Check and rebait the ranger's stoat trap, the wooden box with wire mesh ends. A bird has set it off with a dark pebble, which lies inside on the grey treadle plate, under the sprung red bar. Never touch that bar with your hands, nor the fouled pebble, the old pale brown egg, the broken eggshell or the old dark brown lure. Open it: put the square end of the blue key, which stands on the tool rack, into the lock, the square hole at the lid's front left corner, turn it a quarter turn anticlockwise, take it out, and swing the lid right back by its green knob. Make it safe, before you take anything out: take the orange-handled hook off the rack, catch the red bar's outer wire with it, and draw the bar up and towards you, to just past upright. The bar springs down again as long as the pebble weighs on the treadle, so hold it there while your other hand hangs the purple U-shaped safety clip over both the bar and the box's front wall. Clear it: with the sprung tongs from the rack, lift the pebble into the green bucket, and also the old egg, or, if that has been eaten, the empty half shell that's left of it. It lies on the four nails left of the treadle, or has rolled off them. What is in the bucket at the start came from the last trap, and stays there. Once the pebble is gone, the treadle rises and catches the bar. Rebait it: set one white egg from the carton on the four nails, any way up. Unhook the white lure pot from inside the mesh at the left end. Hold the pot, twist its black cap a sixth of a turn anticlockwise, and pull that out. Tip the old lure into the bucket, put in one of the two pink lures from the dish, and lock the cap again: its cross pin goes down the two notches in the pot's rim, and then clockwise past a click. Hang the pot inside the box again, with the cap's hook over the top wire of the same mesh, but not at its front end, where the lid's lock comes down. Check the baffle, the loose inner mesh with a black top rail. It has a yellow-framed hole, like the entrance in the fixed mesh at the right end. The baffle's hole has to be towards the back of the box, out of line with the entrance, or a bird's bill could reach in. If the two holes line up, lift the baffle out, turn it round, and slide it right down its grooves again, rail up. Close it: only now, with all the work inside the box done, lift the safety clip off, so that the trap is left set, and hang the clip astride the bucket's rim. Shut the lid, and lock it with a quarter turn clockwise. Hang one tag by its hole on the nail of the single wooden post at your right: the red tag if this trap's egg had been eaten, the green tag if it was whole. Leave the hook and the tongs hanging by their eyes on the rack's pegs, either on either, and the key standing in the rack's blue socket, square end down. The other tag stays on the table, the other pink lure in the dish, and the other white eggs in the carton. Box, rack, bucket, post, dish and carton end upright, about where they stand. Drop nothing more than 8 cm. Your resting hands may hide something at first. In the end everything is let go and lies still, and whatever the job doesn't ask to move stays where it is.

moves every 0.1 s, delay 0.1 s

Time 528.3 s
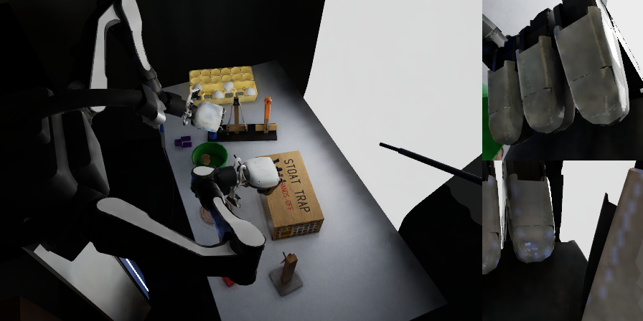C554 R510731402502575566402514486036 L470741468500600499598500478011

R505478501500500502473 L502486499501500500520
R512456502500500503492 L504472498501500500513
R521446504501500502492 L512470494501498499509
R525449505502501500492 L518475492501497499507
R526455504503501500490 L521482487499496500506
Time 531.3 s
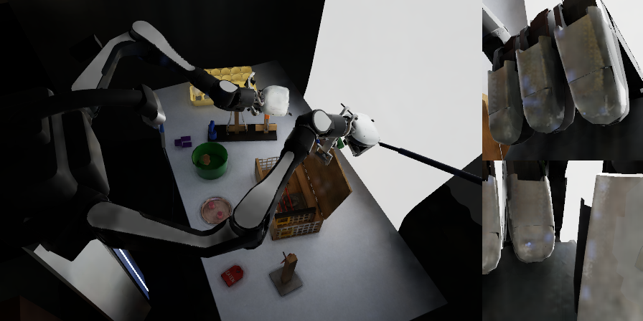C554 R567698413486576564401493487019 L520720468500600510600500502033

R504503500 L502504501
R503502499 L501502500
R502502499499499500520
R501502499499499500520
R501502499499500500514
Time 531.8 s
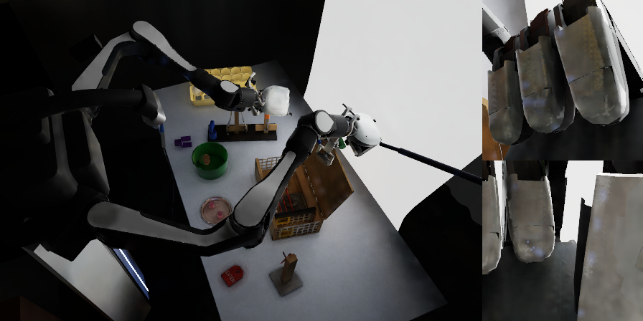C554 R569699413486576564401494486021 L520721469500600510600500502033

R499502499500500501510
R498502500500500501507
R498502500500500501506
R498502500500500501506
R499502499500500501505
R499502499499500501505
R498502499499500501505
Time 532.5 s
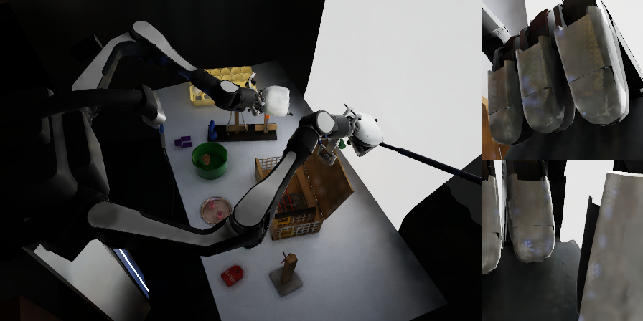C554 R570699413487576564401494486028 L520721468500600509600500502033

R498502500500500501505
R498502500500500501505
R499502499500500501505
R499502499500500501505
R498502499500500501505
R498502500499500500505
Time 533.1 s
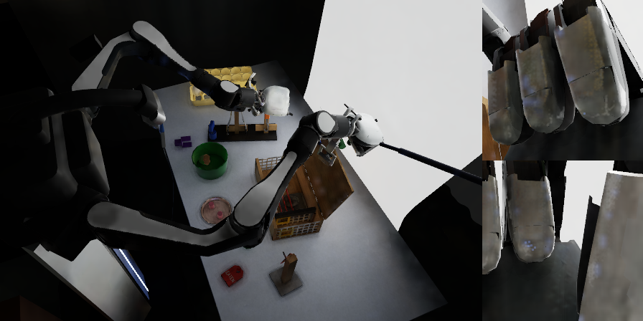C554 R570699413486576564401494486028 L520721468500600509600500502033

R498502500499500500505
R498502500500500501505
R498502500500500501505
R499502499500500501505
R499502499500500501505
R498502500500500501505
R498502500500500501505
R498502500500500501505
R498503500499500501505
R498502500500500501505
R498502500500500501505
R498502500500500501505
R498502500500500500505
R499503499500500501505
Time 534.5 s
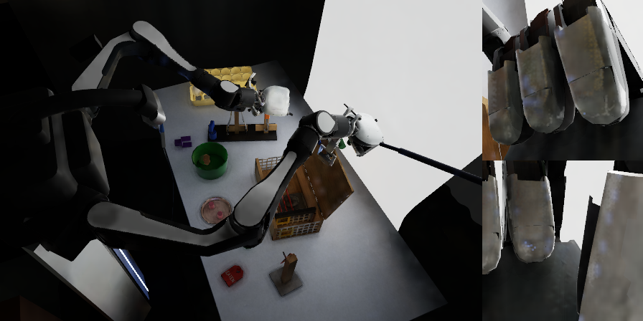C554 R570699413487576564401495486028 L520721468500600509600500502033

R498503500499500501505
R498502500499500501505
R498502500499500501505
R498502500500500501505
R498503500500500501505
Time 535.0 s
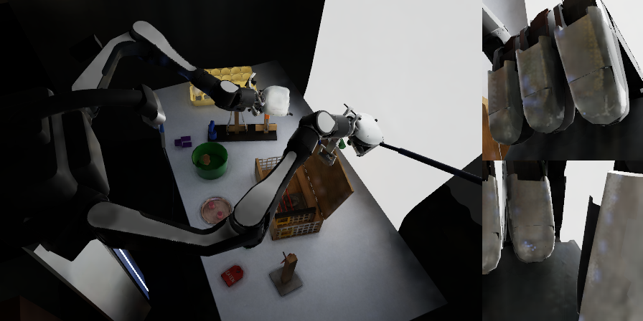C554 R570699413487576563401494486028 L520721468500600509600500502033

R500492491500500501516 L499503508
R502481483500500501516 L499506515
R502472476498499497526 L498508521
R502467474497497493522 L498507524
R492480482494493491518 L498504517
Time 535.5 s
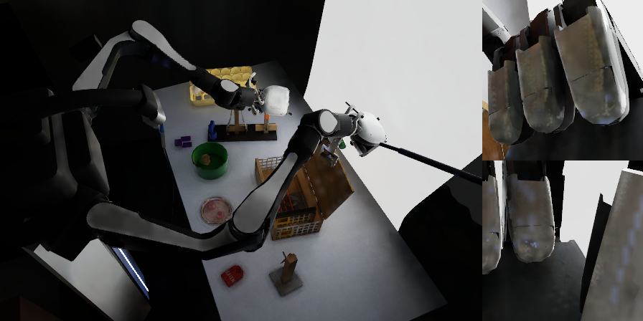C554 R570691406487579559402497483047 L520724473500600508600500502033

R484493492492490490512 L499501508
R478502499490488490510
R475504502489487490508
R475505502489487490508
R476505501489487489506
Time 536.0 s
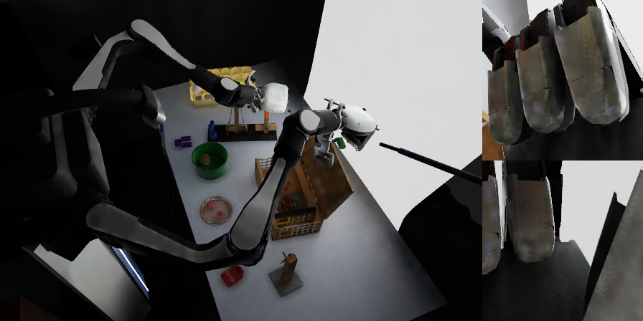C554 R562690405493589545406510467055 L520724475500600509600500502033

R476505500489487489507
R474506500489487490506
R473506501489488490507
R474505501489488489506
R472506501490487489507
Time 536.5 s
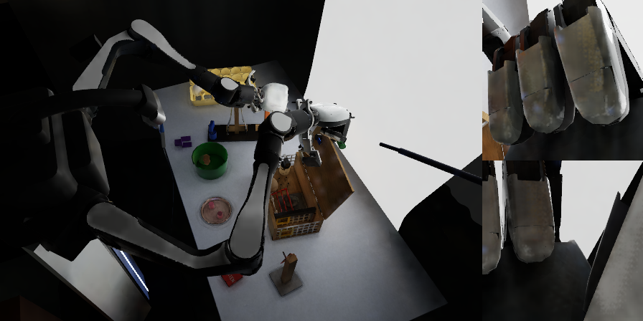C554 R551691405506597525420520444058 L520724475500600509600500502034

R471506501490487489506
R470507500490487489507
R470507501490487489506
R468508501490486490507
R467508500490486490507
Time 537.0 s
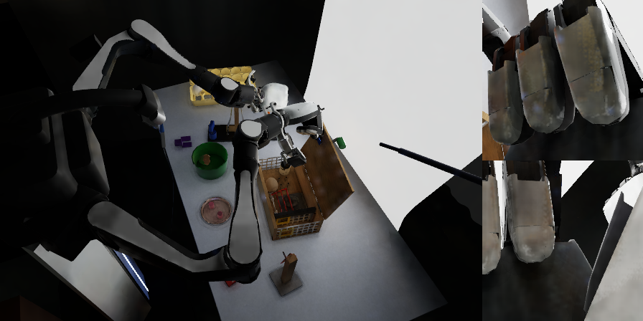C554 R540692406522597513437524426061 L520724475500600509600500502034

R466508500491486489508
R465508500491486489507
R463509500491486490508
R462510501491486490507
R460511504492485490508
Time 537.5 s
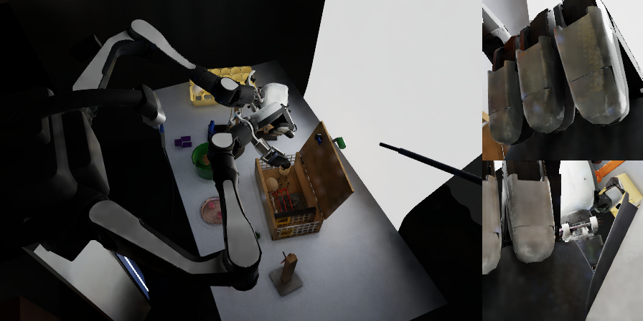C554 R524695407542591505463522410066 L520724475500600509600500502034

R458514507492485491507
R470511505494490496506
R471513508495490497508
R469512511495488494507
R472514510495489495507
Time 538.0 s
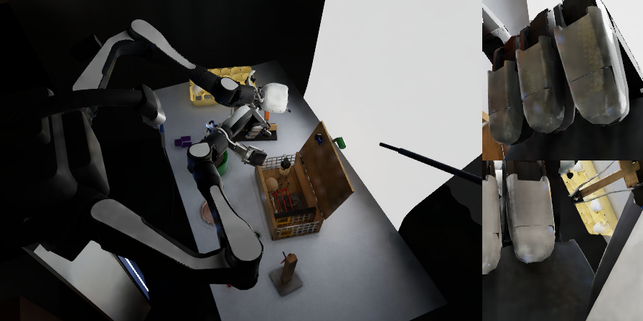C554 R512698409552585505480517403069 L520724475500600509600500502034

R469518515495489497508
R470519519495489496508
R468521521495488496507
R468523523496489497508
R469524524496490498507
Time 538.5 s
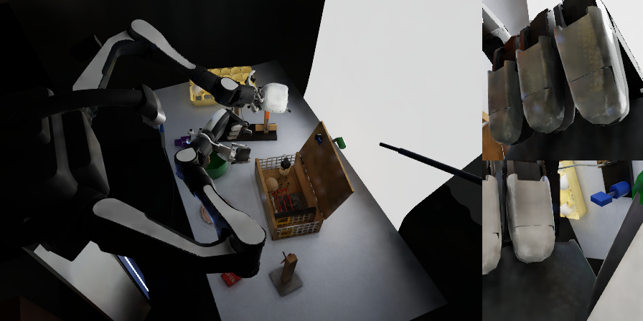C554 R500705416559580508499511401074 L520724475500600509600500502034

R469525526496491498506
R479516517498494499505
R478516518498494499507
R477518521498494498507
R472523525498493499506
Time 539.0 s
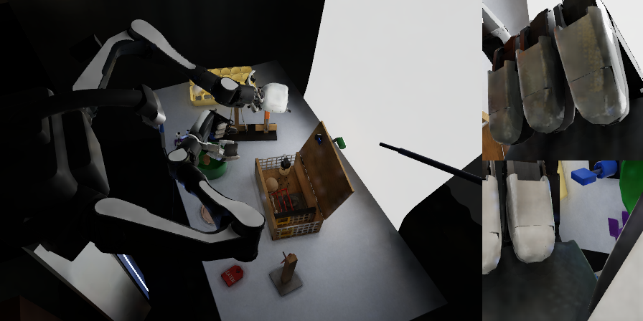C554 R491712425562577512510507401078 L520724475500600509600500502034

R468524526498493500508
R468523526498494500507
R468523527498495500506
R468522527498495500508
R468522527498496500507
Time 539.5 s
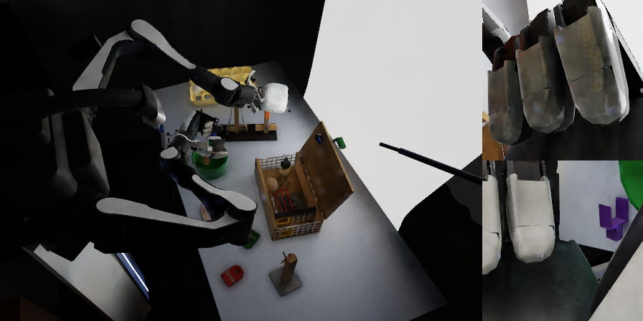C554 R480722436563576514518504402082 L520724475500600509600500502034

R470520525499497500507
R477514518499497501505
R480512514499498501507
R484510513499499500507
R487510512499500500506
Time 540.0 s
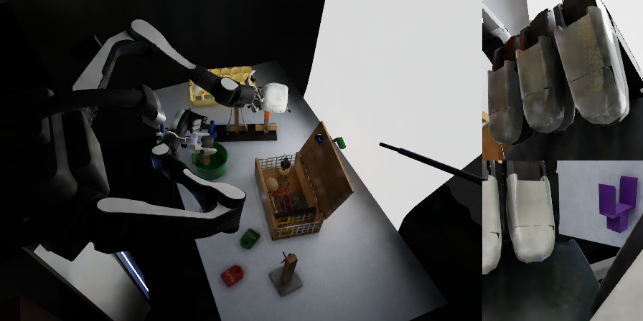C554 R470729445563576515522502402086 L520724475500600509600500502034

R486509511500499501505
R488507509500499501505
R491506507
R493505506
R493504505
